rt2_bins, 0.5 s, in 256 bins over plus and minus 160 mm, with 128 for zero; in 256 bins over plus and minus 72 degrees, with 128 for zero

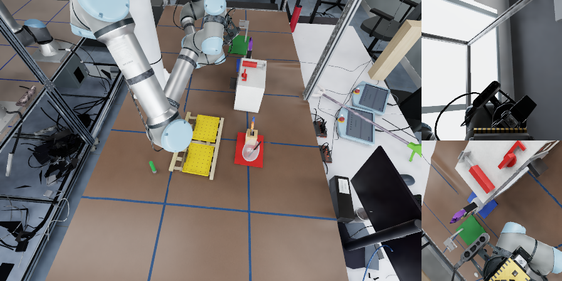R 402 -96 451, 7 69 -72, -68 -49 -54, 13. L 397 -60 426, 18 -82 55, -2 55 83, 58. Camera 422 -1125 1014, -3 57 -82, 100 8 1

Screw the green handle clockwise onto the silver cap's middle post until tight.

0 128 102 150 127 129 125 190 128 129 127 128 128 128 203
